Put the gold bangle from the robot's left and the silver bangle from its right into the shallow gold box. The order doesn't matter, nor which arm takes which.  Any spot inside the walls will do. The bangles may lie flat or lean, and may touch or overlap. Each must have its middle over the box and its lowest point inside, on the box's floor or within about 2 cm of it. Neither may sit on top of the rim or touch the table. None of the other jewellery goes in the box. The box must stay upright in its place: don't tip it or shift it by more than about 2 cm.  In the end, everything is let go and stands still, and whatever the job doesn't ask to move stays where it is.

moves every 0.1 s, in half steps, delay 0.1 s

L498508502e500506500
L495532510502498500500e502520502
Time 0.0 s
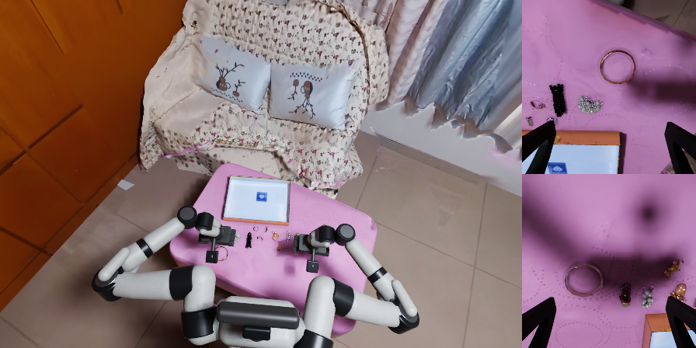C558 R546798346497600501401497512089e601741280 L457787352501600500400501509089e391724300

L492564519e504538504
L489596513500496498500e508554503
L491610507e510560501
L490614497e512562501
L493608489496502500500e514558499
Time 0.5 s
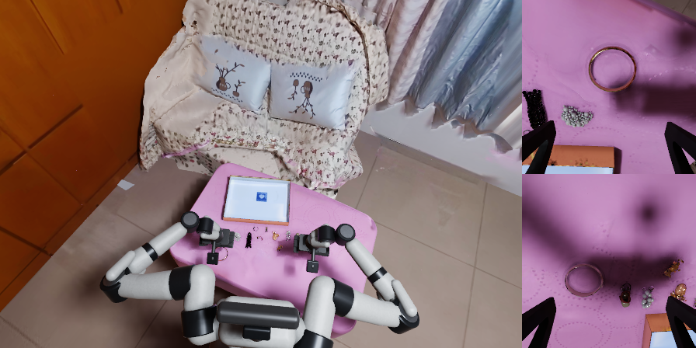C558 R546798346497600501401497512089e601741280 L454810356501600503400500507089e392734300

L497586484496504500500e514548501
L501554488e510530499
L499522494e504512500
L500508498
hold
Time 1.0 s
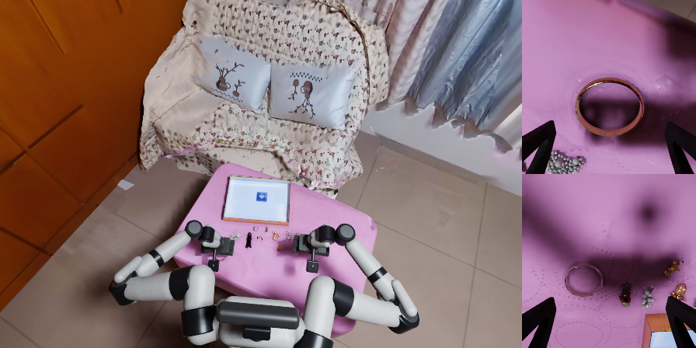C558 R546798346497600501401497512089e601741280 L454822353501600501400501508089e394741300

hold
L496502500
L496502500
hold
hold
hold
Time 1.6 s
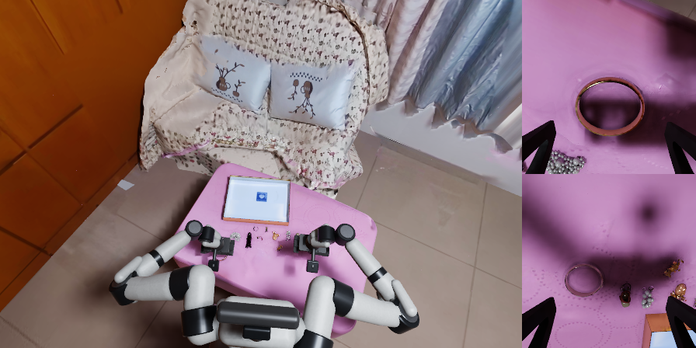C558 R546798346497600501401497512089e600742280 L454822353501600501400501508089e394742300

hold
R505506508e498502502
R514520527504502502500e495510508
R530540550506504501500e487520517
R535558559e482526528
R535572557e477530536
R530574548500496500500e475526538
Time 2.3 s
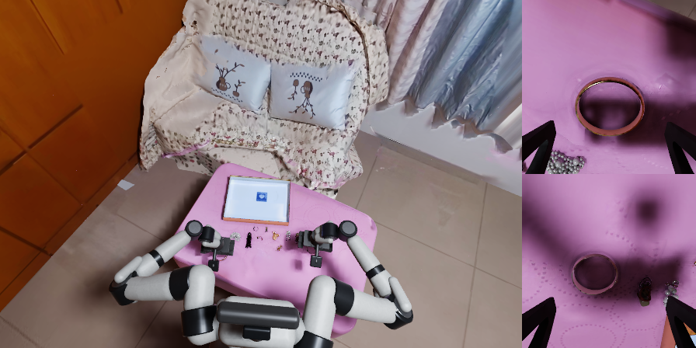C558 R555811356498600503401497514089e598745284 L454822353501600501400501508089e394742300

R523570530498492496500e475522538
R513556517496492496500e479516532
R505534510496494498500e486510521
R501510508e493504511
R496498504
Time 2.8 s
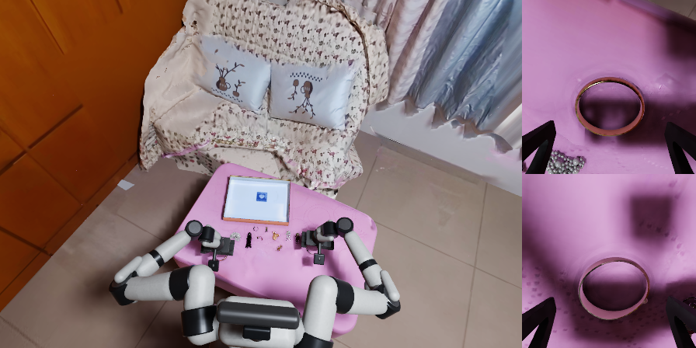C558 R559823360501600499401501510089e593749291 L454822353501600501400501508089e394742300

R496498502
hold
hold
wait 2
R500510498 L500512498
R498518498 L500524498
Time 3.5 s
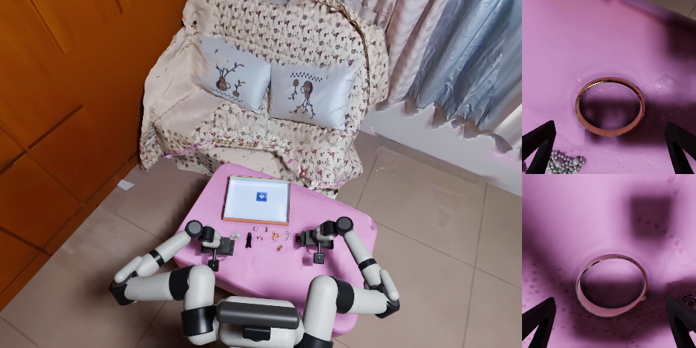C558 R559823361501600500400501509089e593750291 L453822354500600501400500508089e395742300

R496520498 L504526496
R496522494 L506522496
R498520498 L506522497
R500514500 L504518498
R498510498 L506510496
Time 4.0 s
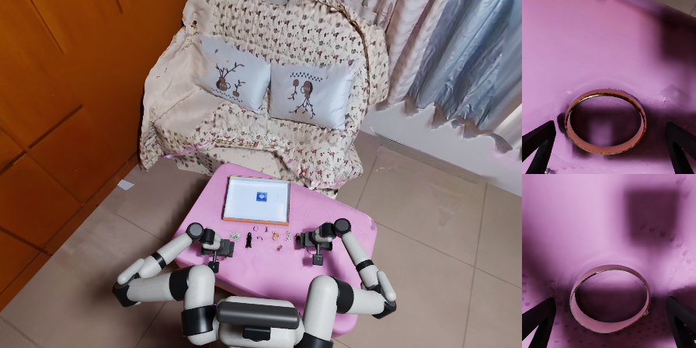C558 R558828360501600499400501509089e592753291 L453828353500600501400500508089e395745299

R498504500500500502467 L504504498500500500467
R500504500500500502467 L504502498500500500467
R500502500500500500482 L504500500500500500480
R500502498500500500493 L504500500500500500492
R500502498500500500493 L504500500500500500492
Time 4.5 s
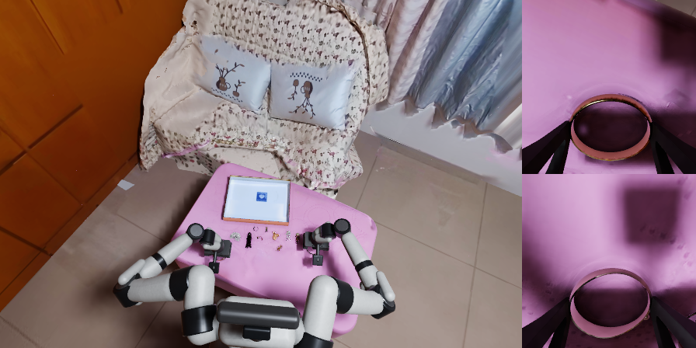C558 R558828360500600499400500509064e591753291 L453828353500600501400500508064e396746299

R500502500500500500493 L502500500500500500492
R500490500 L502488502
R498478500 L502476502
R498468504 L500470504
R503466506 L499468506
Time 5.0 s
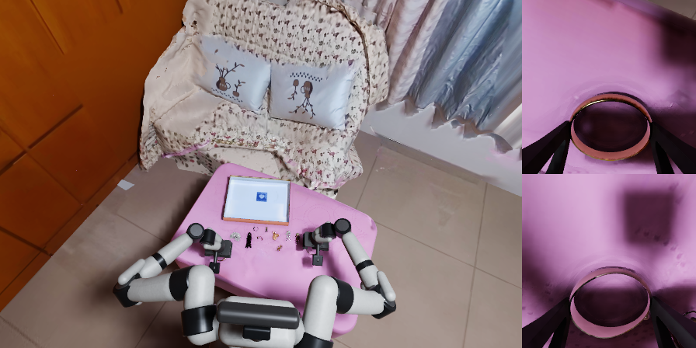C558 R558826360499600498400499508064e592752291 L454826353501600500400501509064e396745300

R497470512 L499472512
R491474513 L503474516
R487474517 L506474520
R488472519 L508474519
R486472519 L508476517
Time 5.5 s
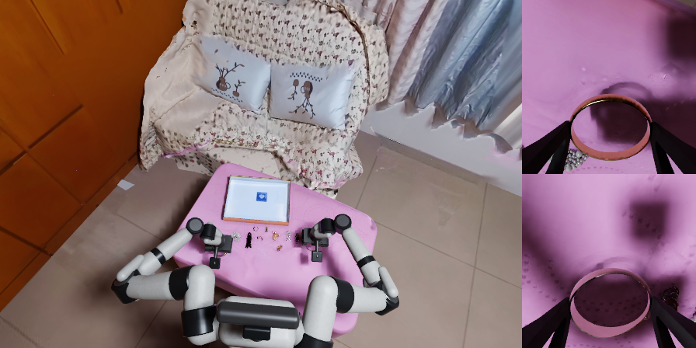C558 R555819362500600499400500508064e593748293 L455820356500600501400500508064e396742302

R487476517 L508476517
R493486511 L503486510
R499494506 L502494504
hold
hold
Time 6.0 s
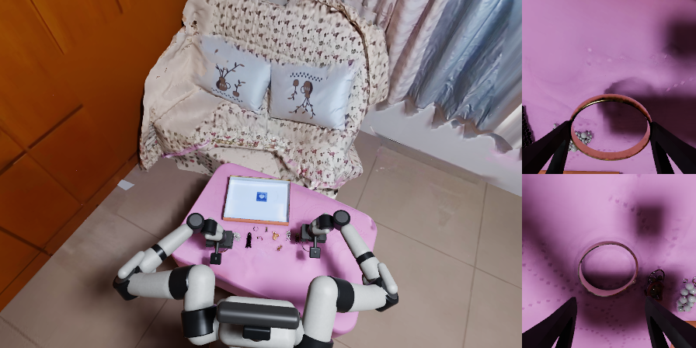C558 R554816364500600500400500508055e592746295 L456817359501600501400500508064e396742304

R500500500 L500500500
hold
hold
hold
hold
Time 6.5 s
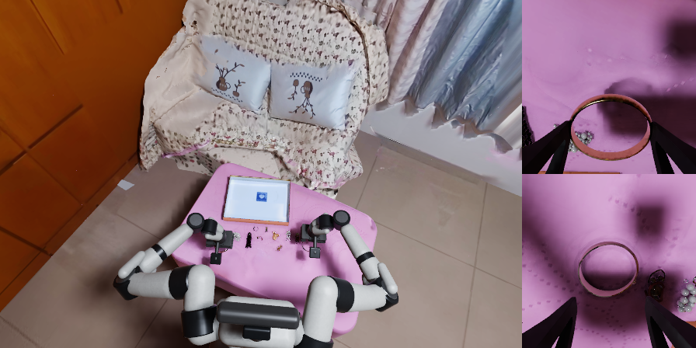C558 R554816364500600499400500509055e592746295 L456817359500600501400500508064e397742304

hold
R500500500500516500531
R500502500500532502531
R504504496500538500518
R505512492498538500500
R505508494500538500500
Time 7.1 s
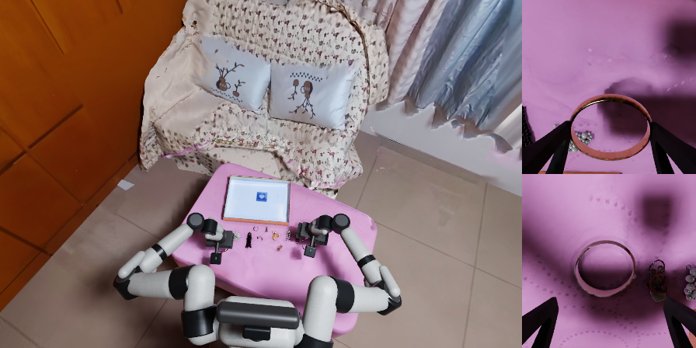C558 R553817365499600500406499534086e594746292 L456817359500600501400500508064e397742304

R506508496500540498500e513484483
R503510494500538498500e511482487
R502508496500536500500
R500504500502538502500
R502512496500538502500
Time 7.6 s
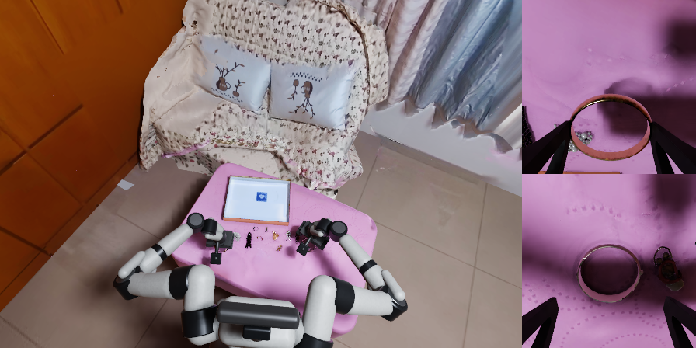C558 R554818364500600500424500565086e596744288 L456817359500600501400500508064e397742304

R501514494498538502500
R502512496500538500500
R500510498502536500500
R502512496500532500500e500500498
R504510496500524500500e500496502
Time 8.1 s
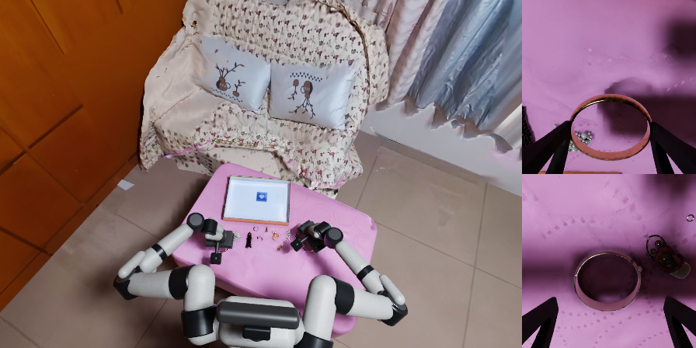C558 R554821364500600499450500587086e596746286 L456817359500600501400500508064e397742304

R502508500500522500500
R501506506502526500500
R498508502502524500500
R492504501502512502500
R496502500
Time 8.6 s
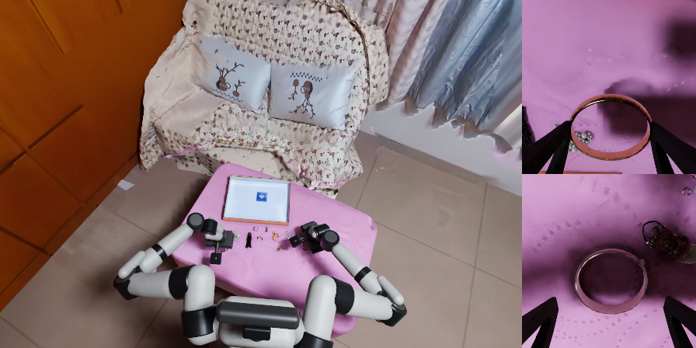C558 R555823364500600500468500595086e596747285 L456817359500600501400500508064e397742304

hold
hold
hold
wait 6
R496512500
R494522503
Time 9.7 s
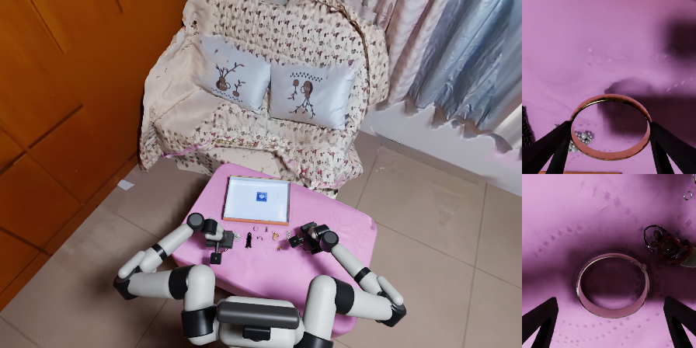C558 R554823364500600500467500594086e595748285 L456817359500600501400500508064e397742304

R494524503
R500524498
R500516498
R500512500
R500508500500498500470
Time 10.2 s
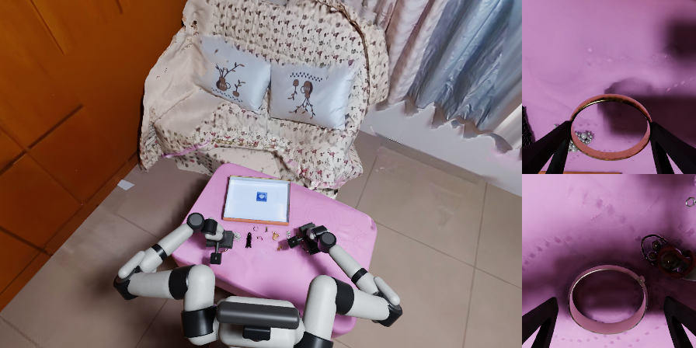C558 R553827364500600500468500595086e594751286 L456817359500600501400500508064e397742304

R502506498500498500470e501490506
R502504498500498500484e503490506
R504504498498500500493
R506504497498500498493
R506504497498500498493
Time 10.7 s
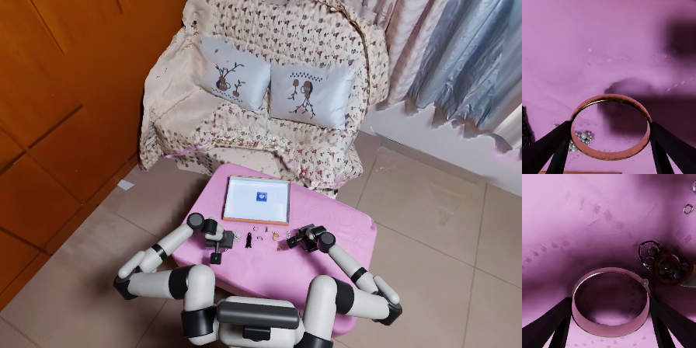C558 R553827364499600501467499594064e594750286 L456817359500600501400500508064e397742304

R502480502
R498456502
R484436519
R465426537
R471452531
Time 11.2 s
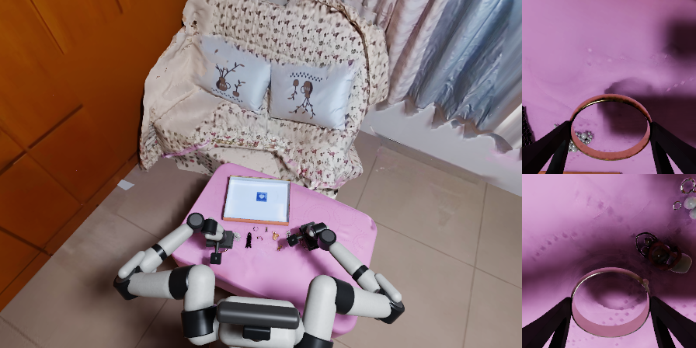C558 R551819366501600498467502594064e595747288 L456817359500600501400500508064e397742304

R483476515e497488514
R496494502e503488506
R502498500
R504496506
R502494504
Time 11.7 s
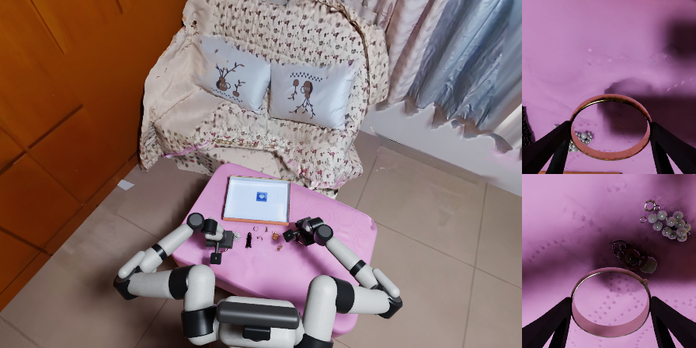C558 R548817367500600499466501594064e594746291 L456817359500600501400500508064e397742304

R502496504
hold
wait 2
R491496509502494500490 L505500512
R483492515502488500490 L508500521502500500490
R475490518500482500504 L514496527
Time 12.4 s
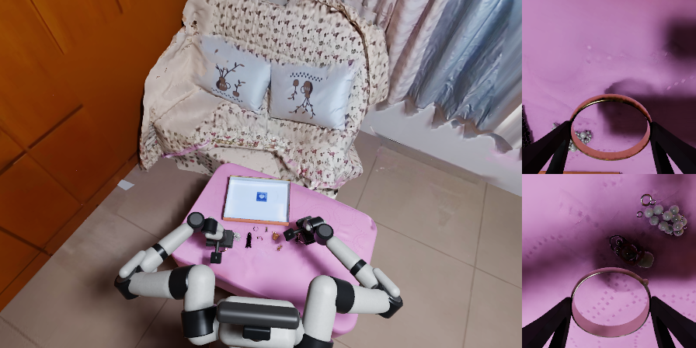C558 R548815370500600500464500593063e593746292 L457817361500600501400500508064e398743305

R477492514500486500500e492486523 L510496523
R479494514500486500500e492482525 L510496523
R477494518502484500490 L512496525
R474490524502482500490 L514496527502500498490
R472492521502480500504 L515494529
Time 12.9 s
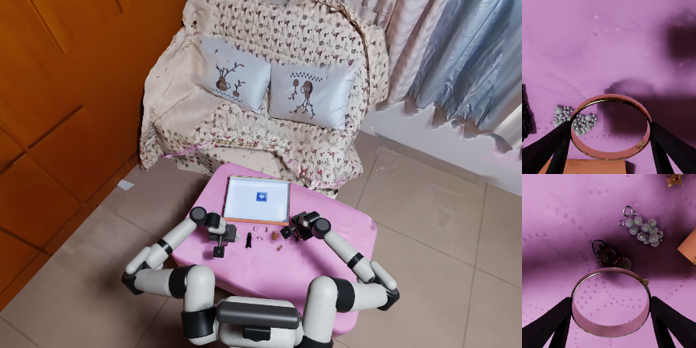C558 R543813374500600501453499588063e591744297 L459816367501600501400501508064e401746309

R475494518500482498500e488486527 L510496527
R477494516500482498500e486480527 L511494529
R476490520502482500490 L515494529504500500490
R472490522502482502490 L514494527e516490523
R471496519500482500504 L513494529e516488525
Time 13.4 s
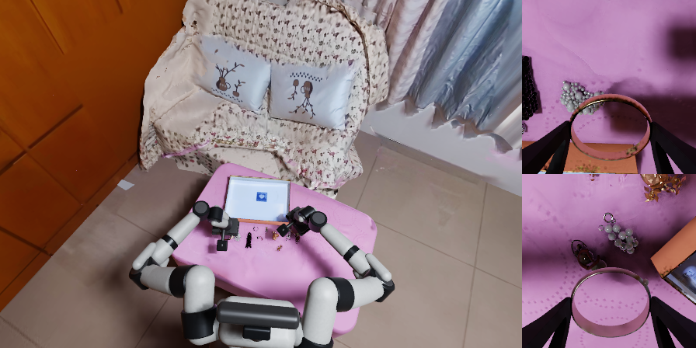C558 R538812378501600501440499580063e588742303 L462816372501600502400501508064e406747313

R473496518500482500500e482488528 L509492535
R474494520502482498500e482484528 L513490533
R474494520502482500490 L513492529
R469496519502482500490 L511492531
R471500519502482500504 L511492533504500500490
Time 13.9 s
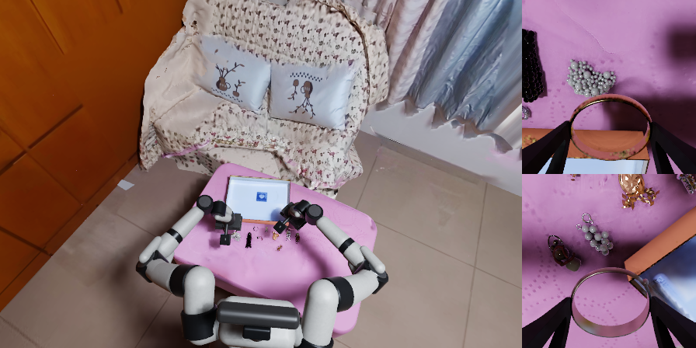C558 R533811384501600503430499572063e584741309 L465815379501600502400501508064e410746319

R473500518500482500500e478488526 L511492531
R473500516500482498500e476484528 L509494531e518488521
R473496518502482498490 L509494533e520486522
R467498519502480500490 L513490533
R469502519500480500504 L519492531504500500490
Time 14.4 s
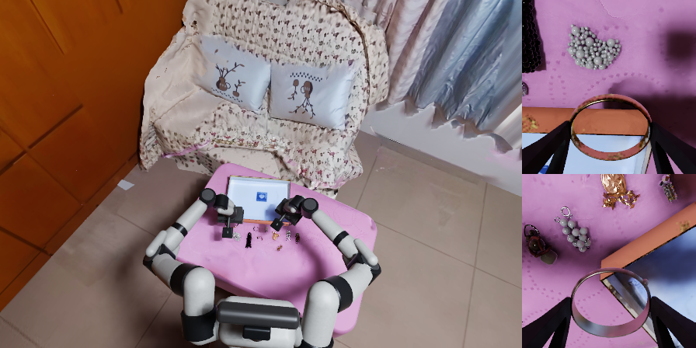C558 R528811388501600503421499561063e578739314 L467814387501600503400501507064e415745323

R473500518500482500500 L515494529
R474498520502482500500 L513496529
R472500521502482500490e472488524 L511494533
R469504519502482500490e468488525 L513492533
R471500519502480498504 L513492531504502500490
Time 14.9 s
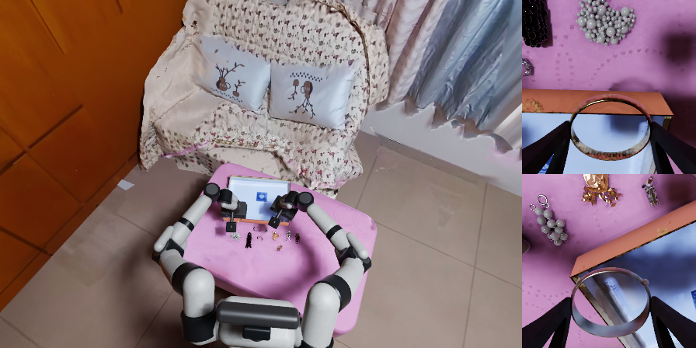C558 R523812394501600504413499550063e572739320 L470814393500600504400500507064e422746328

R471502517502480500500 L511494531
R471508517502482500500 L513498531
R473508518502482500490 L515504529504500498490
R471510517500480500490 L517506529
R471510517500480500504 L516508527
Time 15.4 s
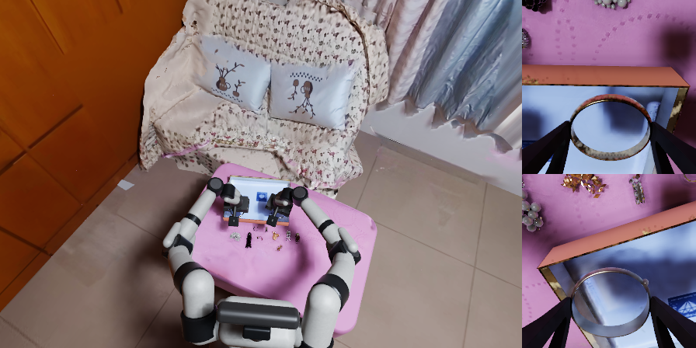C558 R518814398501600505407499536063e564739325 L472815400500600506400500508064e429746332

R473508514502484500500 L514508523
R477512508502484500500 L513508517
R484518505500484500490 L509512511
R490520503500486498490 L504518506502498498490e508498503
R488518501500488500504 L503518506e504496502
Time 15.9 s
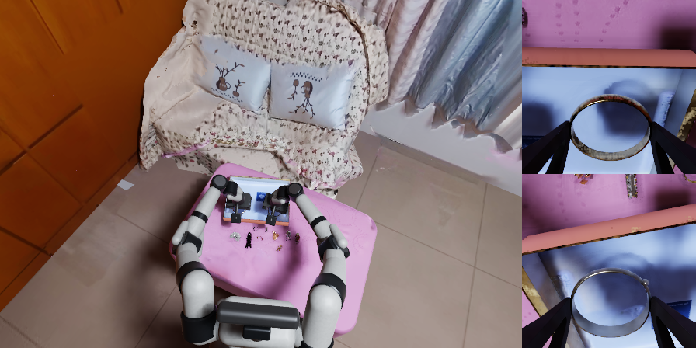C558 R516817401502600507403500525063e556740328 L475817404502600507400501508064e435747334

R484516499500488500500 L498520504
R488516499500490500500 L497514508
R490516497498490500500 L505510508
R492514497498490500500 L504512504
R490512497500492500500 L502510502
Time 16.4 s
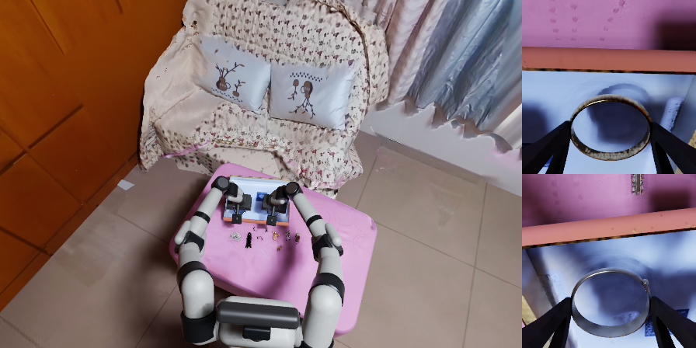C558 R515820403501600508402500518063e552740330 L475821405500600508400500507064e437747335

R490512495500492500490 L502508502
R492514495498492500504 L500510502
R496514494498492500500 L500512500
R494512495498492500500 L502512498e498494500
R491512493498492500500 L502512498e496494500
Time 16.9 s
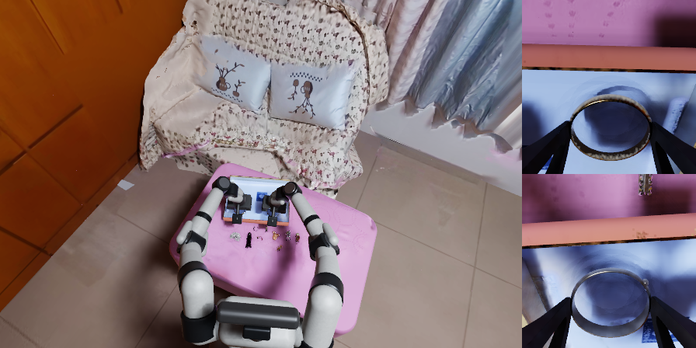C558 R514822403501600508401500513063e549740331 L475823405502600507400501507064e439748335

R493514493498492500490 L496512500
R491514493498492500490 L495506506504498500490
R493514493498494500504 L499506506
R491514493500492500500 L501508506
R494510495500494500500 L496508504
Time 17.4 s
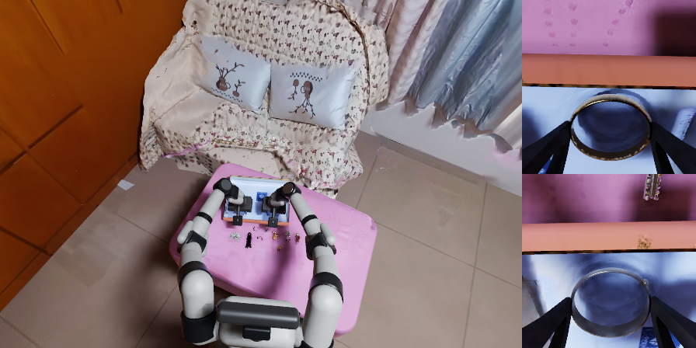C558 R514825403501600509400500509063e547741331 L475825406500600509400500508064e439748335

R495508492498496500515 L500506502502498500514
R494506495498498500515 L502506502502498498514
R496506494498498500510 L500504502500500498510e500494502
R496506494 Le500492502
R495506492 L496502502
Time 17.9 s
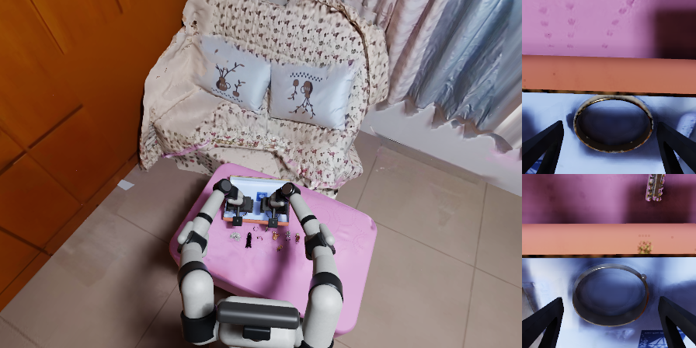C558 R514825403500600509400499508077e547741331 L475827405502600507400501507076e439748335

R495506492 L500496504
R497504494
R496502496
hold
hold
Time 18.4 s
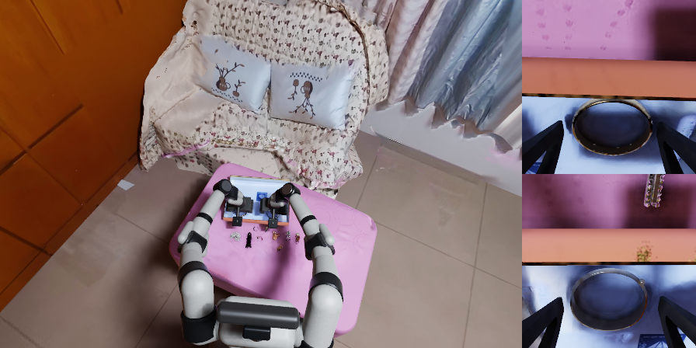C558 R513826402500600508400499508077e547741331 L475827405502600508400501507076e439747335

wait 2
R500488500 L498490500
R500476500 L498478500
R504468502 L498468502
R511464507 L496466502
R510466505 L496470500
R508468503 L494472499
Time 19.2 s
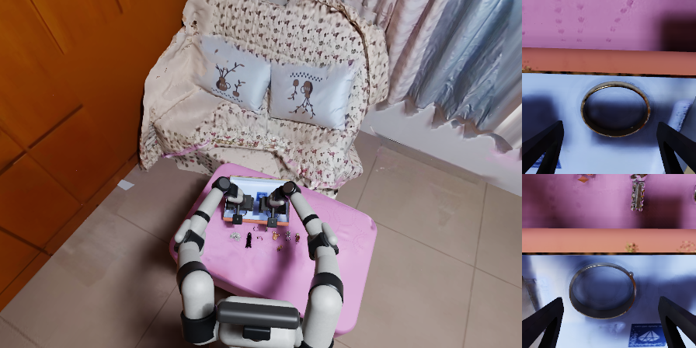C558 R512820401499600507400498507077e550740331 L475820405503600508400502507076e436745335

R508468503 L496470498
R508466505 L496468498
R508466505 L494468501
R508466505 L494470499
R506468503 L494472499
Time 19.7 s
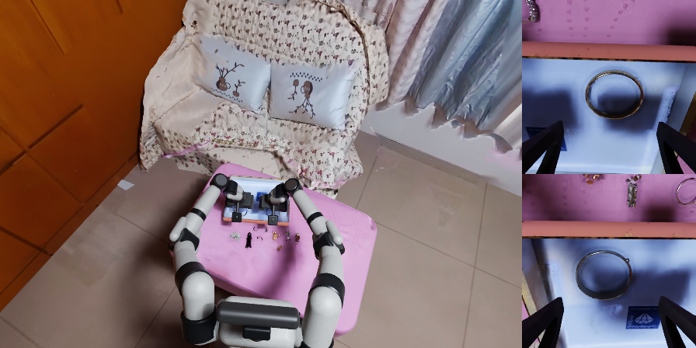C558 R512812400499600507400498506077e553737330 L475813404503600508400502507076e433742335

R508482505 L496484500
R508492505 L496494500
R506498503
R506498503
R504498504
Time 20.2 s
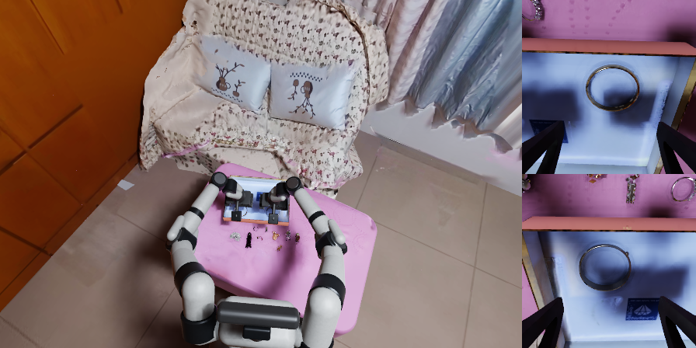C558 R512810400499600507400498507077e555735330 L475811404502600508400502507076e431740335

R504498504
R504498504
hold
hold
hold
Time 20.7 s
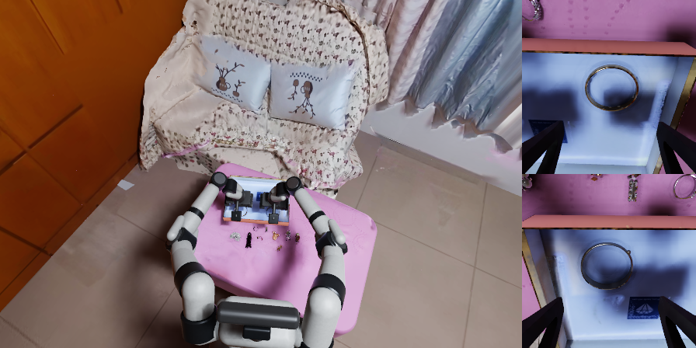C558 R513810401499600507400499507077e555735330 L475811404502600508400501507076e431740335

hold
hold
hold
hold
hold
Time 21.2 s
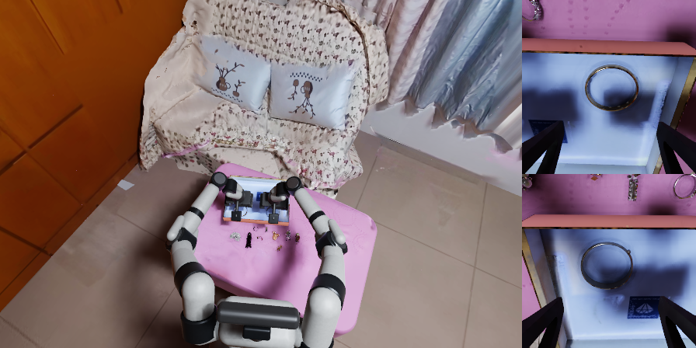C558 R513810401499600507400499507077e555735330 L475811404502600508400501507076e431740335

hold
hold
hold
hold
hold
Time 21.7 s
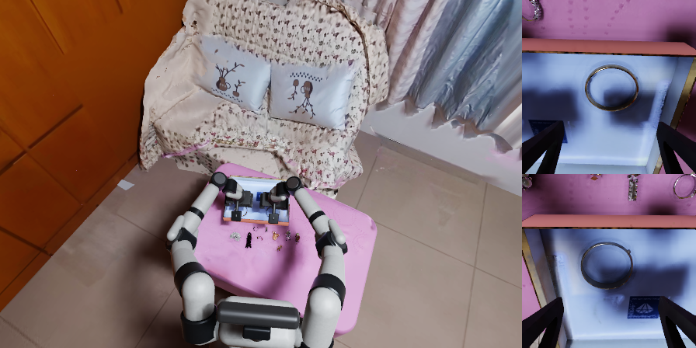C558 R513810401499600508400499507077e555735330 L475811404502600508400501507076e431740335

done
